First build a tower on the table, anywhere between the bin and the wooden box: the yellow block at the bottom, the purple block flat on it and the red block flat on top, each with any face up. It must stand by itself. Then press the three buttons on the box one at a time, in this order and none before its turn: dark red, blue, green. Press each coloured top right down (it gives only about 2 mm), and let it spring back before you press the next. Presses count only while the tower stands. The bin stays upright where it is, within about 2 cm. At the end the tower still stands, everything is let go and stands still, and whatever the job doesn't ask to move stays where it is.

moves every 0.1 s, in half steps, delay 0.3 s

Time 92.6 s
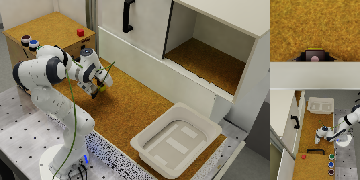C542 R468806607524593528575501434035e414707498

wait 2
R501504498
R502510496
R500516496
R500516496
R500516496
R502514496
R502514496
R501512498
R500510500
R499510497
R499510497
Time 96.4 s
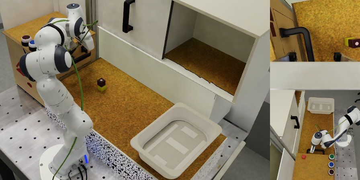C542 R437766640513598512562501421079e419704515

R438446569486506518500
R438450569486506518500
R437452571486506518500
R455462551489504517500
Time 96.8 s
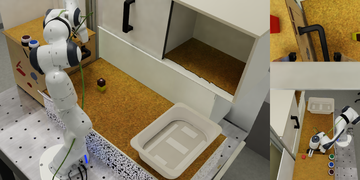C542 R429761648510599508558501419079e428703524

R454470548490502515500
R458474541490500510500
R454474536491500509500
R460476524492498507500
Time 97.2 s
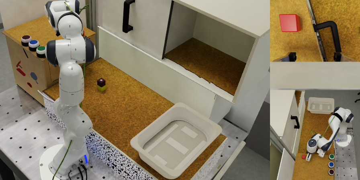C542 R422757657505600504555501416079e441705537

R466478521493498505500
R475480518494498503500
R478482516495498502500
R479482514493498501500
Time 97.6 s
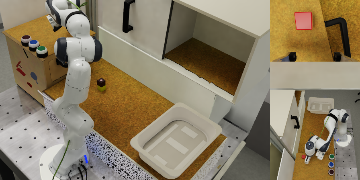C542 R416756663500600503554502416079e447709546

R480484512494498499500
R480484512494496499500
R481484510495496502500
R482484509495498502500
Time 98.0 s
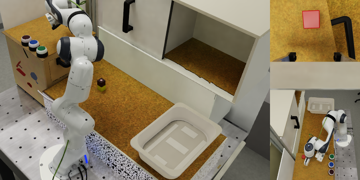C542 R414755666500600502553502415079e449711550

R486484504496498500500
R491484500494498499500
R493484496494496499500
R494484494494496499500
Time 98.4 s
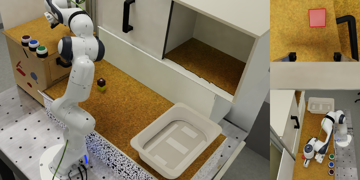C542 R412755669499600502553502415079e449713554

R497484494
R497486494
R496486495
R496492498
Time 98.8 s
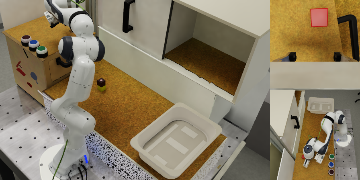C542 R411755669499600501553502415079e449714555

hold
hold
hold
hold
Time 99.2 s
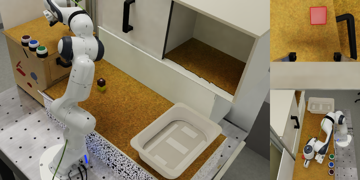C542 R410753668500600500554500416079e448714556

hold
hold
hold
hold
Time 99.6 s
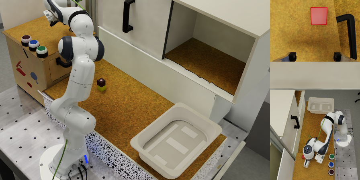C542 R411753668499600499554500416079e449714556

hold
R520502509
R543506518
R562512528
R574520535
R556518527
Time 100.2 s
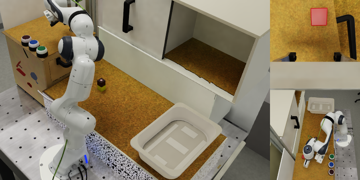C542 R412753669500600499555500416079e449715557

R549522526
R541524524
R536522521
R527526517
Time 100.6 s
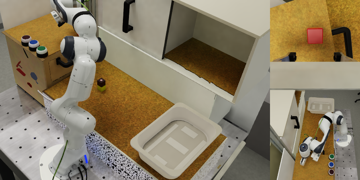C542 R422756673500600499555499416079e451716558

R519526515
R514526512
R510526510
R508520506
